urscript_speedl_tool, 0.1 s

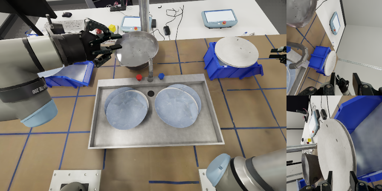R 634 476 430, -72 50 49, 41 87 -28, 31. L -99 262 312, 75 34 56, 19 -93 31, 30. Camera 687, -5 91 41, 100 6 0

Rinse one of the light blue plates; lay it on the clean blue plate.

speedl(in_tool([0.000, 0.000, 0.000, 0.00, 0.00, 0.00]), a=5) # right
rq_move(166) # right
speedl(in_tool([0.119, -0.007, -0.087, 0.38, 0.17, -0.03]), a=5) # left
rq_move(164) # left
